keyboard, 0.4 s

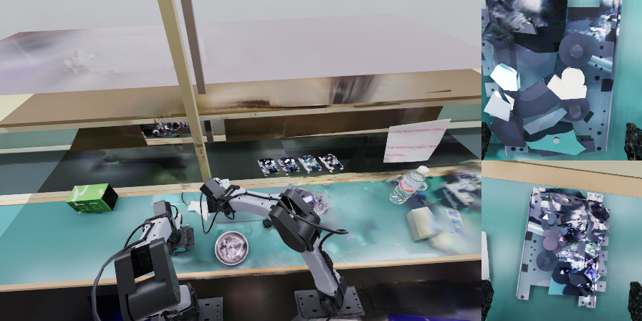R -93 786 500, -9 82 56, 99 0 17, 93. L -269 824 334, -3 99 17, 98 -1 21, 93. Camera 854, -2 72 69, 100 3 0

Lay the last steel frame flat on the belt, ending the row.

R> d1 f9 w1 L> f1
